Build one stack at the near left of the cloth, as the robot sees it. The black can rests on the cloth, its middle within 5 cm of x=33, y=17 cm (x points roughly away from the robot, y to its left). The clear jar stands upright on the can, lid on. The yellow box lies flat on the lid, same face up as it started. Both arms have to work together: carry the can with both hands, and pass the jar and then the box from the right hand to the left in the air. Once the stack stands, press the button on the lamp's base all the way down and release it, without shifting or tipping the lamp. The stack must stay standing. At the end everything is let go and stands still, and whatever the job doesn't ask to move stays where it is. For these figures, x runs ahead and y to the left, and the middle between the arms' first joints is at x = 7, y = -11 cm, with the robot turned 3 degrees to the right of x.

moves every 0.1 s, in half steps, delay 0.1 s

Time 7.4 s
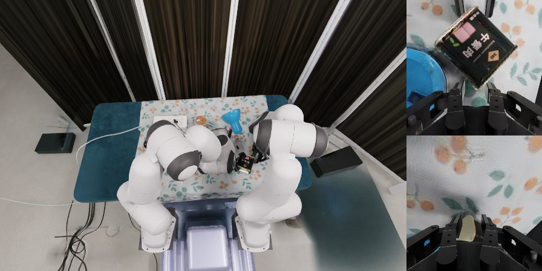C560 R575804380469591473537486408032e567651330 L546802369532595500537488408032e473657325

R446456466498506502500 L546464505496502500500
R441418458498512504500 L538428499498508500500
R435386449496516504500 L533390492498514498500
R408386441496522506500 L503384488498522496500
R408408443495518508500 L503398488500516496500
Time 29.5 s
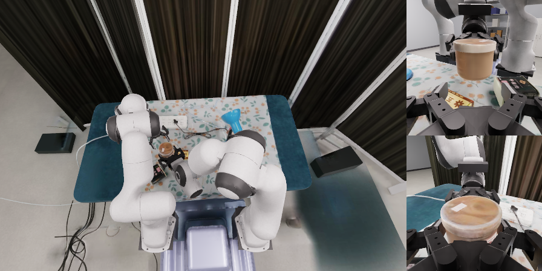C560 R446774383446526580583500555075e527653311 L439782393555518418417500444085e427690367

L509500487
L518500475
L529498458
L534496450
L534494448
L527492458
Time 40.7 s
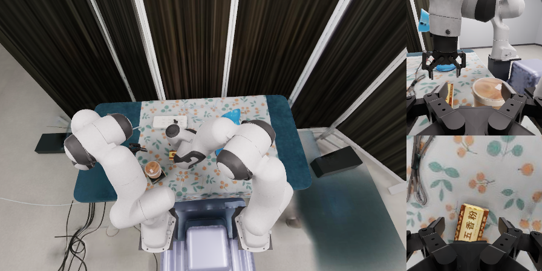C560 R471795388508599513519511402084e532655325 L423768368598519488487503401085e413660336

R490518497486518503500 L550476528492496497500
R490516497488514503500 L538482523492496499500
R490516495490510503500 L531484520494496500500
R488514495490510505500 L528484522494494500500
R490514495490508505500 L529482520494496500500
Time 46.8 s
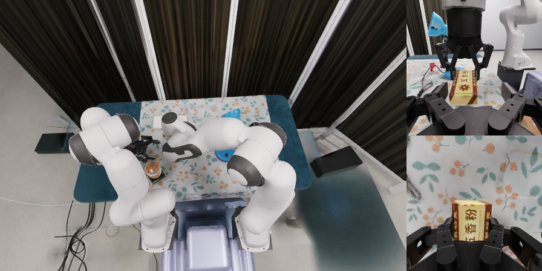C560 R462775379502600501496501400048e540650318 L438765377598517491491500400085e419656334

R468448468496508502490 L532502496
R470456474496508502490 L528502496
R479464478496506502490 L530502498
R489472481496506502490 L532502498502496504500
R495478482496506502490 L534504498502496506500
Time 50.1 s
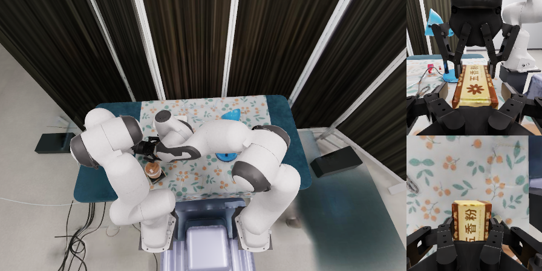C560 R457768375501600500492500400047e542648314 L448766376598518493493499400085e422654331

hold
hold
hold
L500496498502500498460
L500496498502500498460
L500496498502500498460
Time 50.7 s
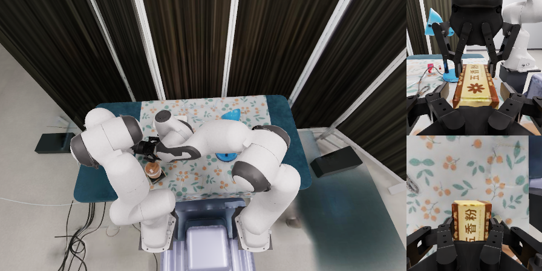C560 R457768375501600500492500400047e542648314 L448766376598518493493499400073e422654331

L500496498502500498460
L500498498502500500466
L500498498502500500475
L500498498502500500478
L500498498502500500478
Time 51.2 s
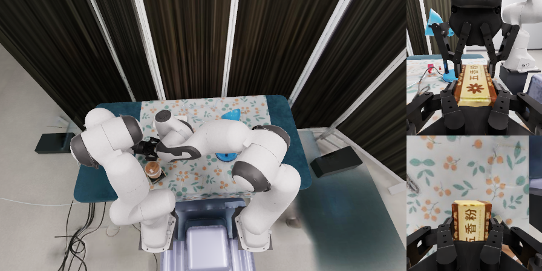C560 R458768375501600500492500400047e542648314 L448766376598518493493499400053e422654331

L500498498502500500478
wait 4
R498500498500500500528
R498500498500500500528
R498500498500500500528
R498502500500500500521
R500502500500500500512
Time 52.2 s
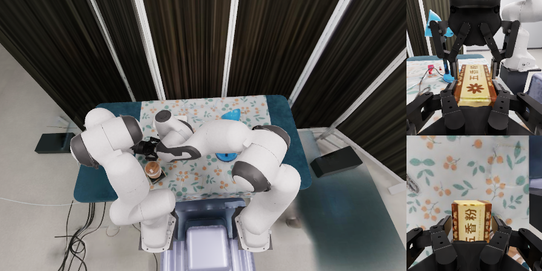C560 R458768375501600500492500400068e542648314 L448766376598518493492501400053e422654331

hold
hold
hold
hold
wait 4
R512482499 L480500503
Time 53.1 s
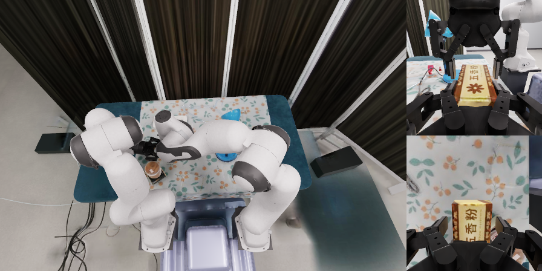C560 R458768375501600500492500400075e542648313 L448766376598517493493501400053e422654331

R524462498 L462502503
R554464496 L440502492
R583470494 L427502479
R607482490 L420504468
R589490490 L442506476
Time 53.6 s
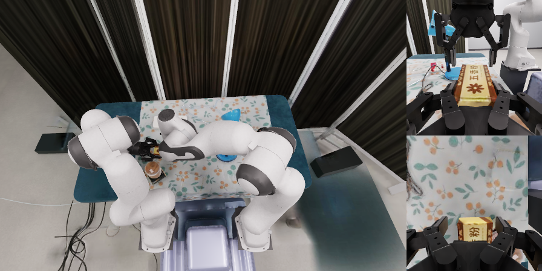C560 R464765375501600501492501400075e546646310 L440765374598519496496500400053e420653330

R583498488 L447508460500506496490
R575502487 L450512444500508496490
R567504489 L452514438502508496490
R573506491 L451520434502508496490
R573504493 L455522435502506496490
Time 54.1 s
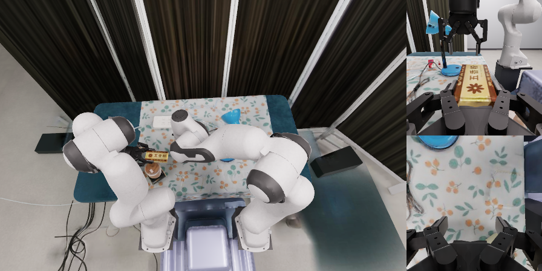C560 R478766374502600500492500400075e553644304 L430765366598519496496498400053e417654328

R569504495 L460524439502506496490
R550500496 L471520452504506496490
R542498495 L482524469504506496490
R536498495 L491528479504508496490
R534498496 L495530486504508496490
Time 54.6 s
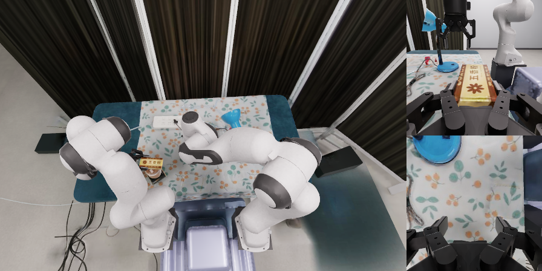C560 R487767373502600500492500400075e557643300 L426767359598519496497498400053e414655328

R532498498 L495532488504508496490
R528498500 L495534490502508498490
R526498500 L492534493504508498490
R524498500 L492534495504508498490
R524498500 L490534497504508500490
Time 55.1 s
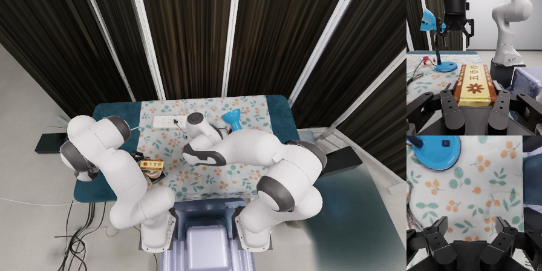C560 R492768372502600500492500400075e559643298 L426770358598517496496498400053e413656331

R518496501 L490532499504508500490
R514496501 L490528499504506500490
R508494503 L492524499504506500490
R506494502 L492522499504506500490
R504494502 L492522501506506500490
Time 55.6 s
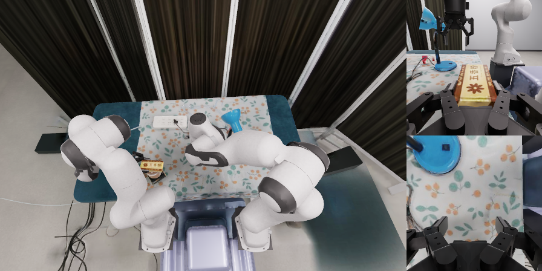C560 R494768372502600500492500400075e560643297 L426771357598517495496498400053e412657332

R504496502 L492520501506506500490
R504496502 L494520502504506500490
R502498500 L496514500
R502498500 L496508498
L498504496
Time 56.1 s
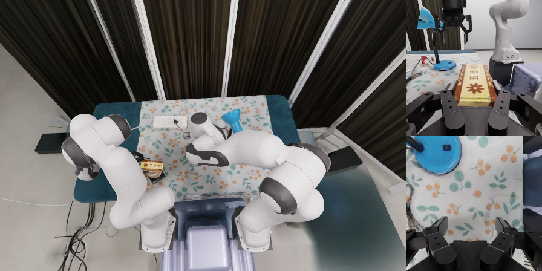C560 R495768372501600500492500400075e561643297 L425773358598517494494500400053e411659334

L498504496
L498504496
L498504496
R514510503502504498492 L498502496500500502518
R527518508506510498492 L498498496500500502518
R553532516512516497477 L498498496498500502533
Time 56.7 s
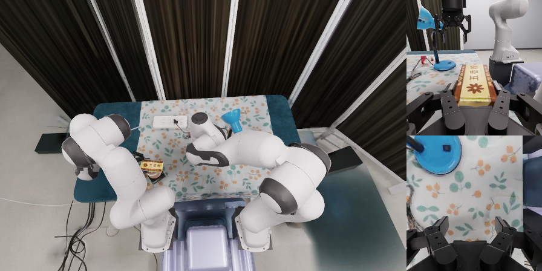C560 R495768373501600500492500400070e561643296 L425774358598517493493500400056e411659335

R571542519516522495483 L498496498500500500525
R569540517517520493486 L500492500500500500517
R571542517517522493478 L490488501500500500508
R571540519519522493484 L480484503
R561534516516520495486 L478482502
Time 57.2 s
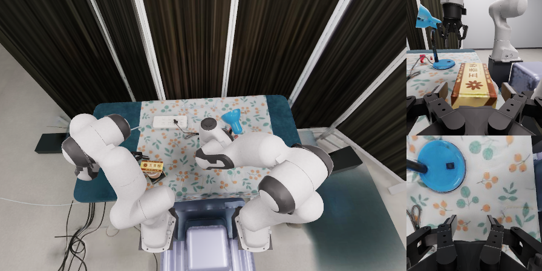C560 R507775376503600507481508402043e561643296 L424774357598518493493500400085e411660335

R565538517518522495478 L462474503
R569542519518524495483 L448466504
R559538516516520495486 L450464504
R561544520514520495478 L439458506
R556548524514520495483 L439456506
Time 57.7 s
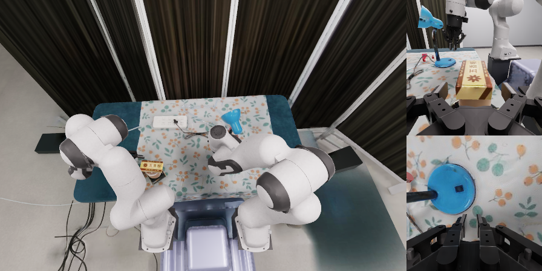C560 R522782379507598518469520407014e560643297 L415772358598519493492501400085e408660334

R552550526512518497486 L441456506
R533544520506514498495 L458462505
R521542522502510500500 L464464505494500496500
R510538525 L470464506494500496500
R506536528 L472462506494500496500
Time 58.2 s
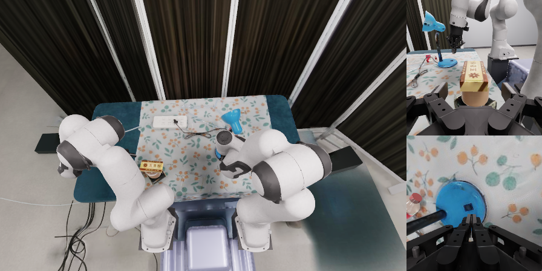C560 R531788382511597523462526411001e559643303 L407769359598519493492503400085e405661334

R504534532 L472464504494498498500
R500532532 L476464502492498497500
R500530530 L480466501492498497500
R498528528 L484466501492498497500
R500528526 L484468503492498495500
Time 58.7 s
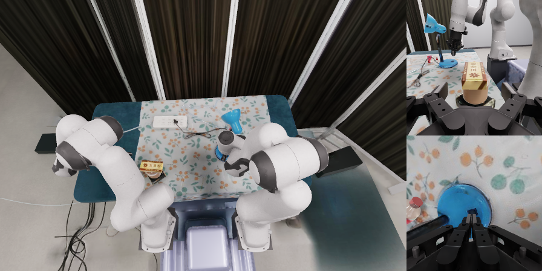C560 R533792385511597523462526411001e559644309 L402766359598519493492503400085e404662334

R502526526 L486468503494498496500
R500524524 L488470503494498498500
R498520522 L492474501494498498500
R497518520 L496476500492500497500
R495514518 L500476500492500495500
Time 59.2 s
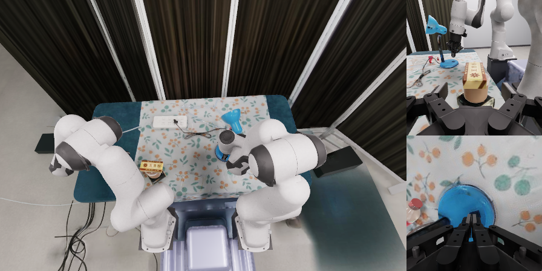C560 R534794386511597523462526411001e559645313 L400765360598519493492503400085e404662334

R495514516 L502476500492498495500
R495512516 L502478500494498498500
R497512514 L502482500
R497512514 L502486502
R497510510 L504488502
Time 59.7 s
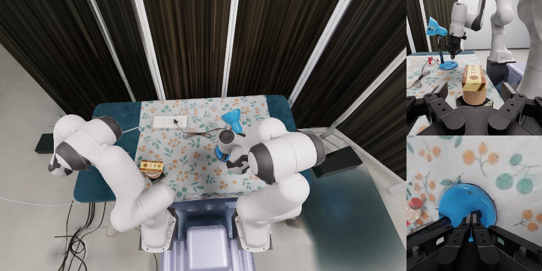C560 R534794388511597523461526411001e559645315 L399763359598517493493500400085e403662334

R498506506 L504492502
L506494502
L506496502
R500496498 L504498500
R500496498 L504500500
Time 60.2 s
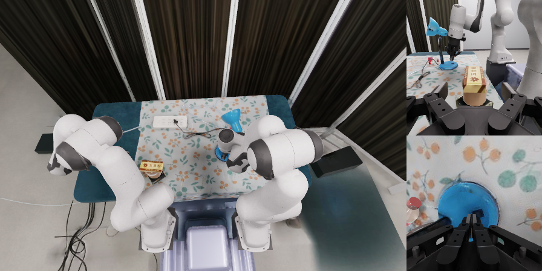C560 R533796389511597522461525411001e559646317 L400762360598518492492500400085e404662334

R500496498 L504502498
R500496498 L504502498
R500496498 L502504498
R500496498
R500496498
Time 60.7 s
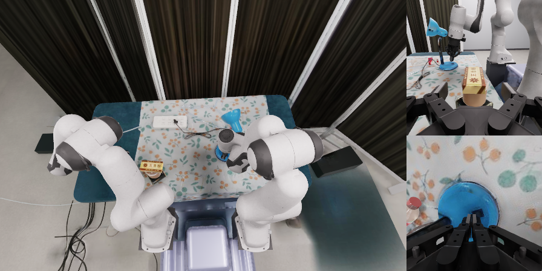C560 R533796389511597522461525411001e559646317 L400762359598517493493500400085e404662333

R500496498
R500496498
R500496498
R500496496
R500496496
R500498496
R500500494
R502500496
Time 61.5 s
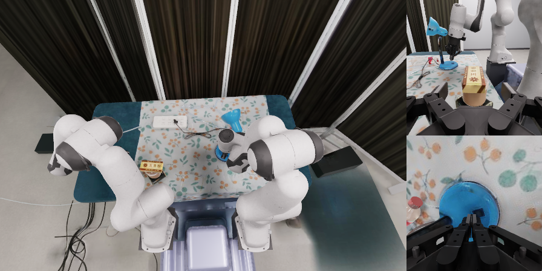C560 R533795389511597523461525411001e559646317 L400762359598518493493500400085e404662333

hold
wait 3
R502506500
R502512498
R502516498
R504522498
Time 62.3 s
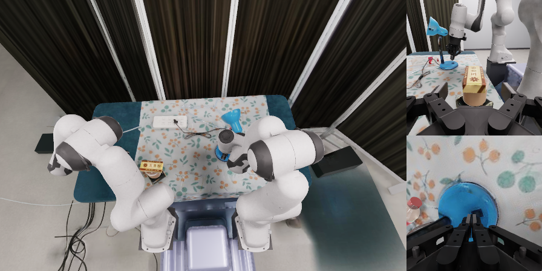C560 R533795388511597524461526412001e559646317 L400762360598518493493500400085e404662333

R504528500
R504526502
R500528504
R497526508
R495528510
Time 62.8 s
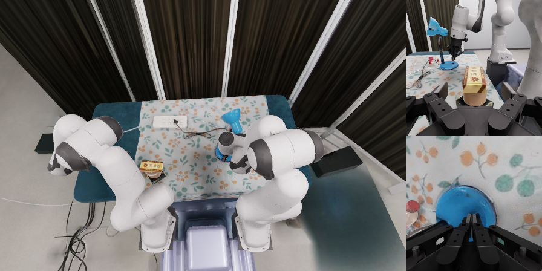C560 R534797386512596524461527412001e559646318 L400762360598518493493500400085e404662333

R495528512
R495528514
R493528514
R493530514
R493530514
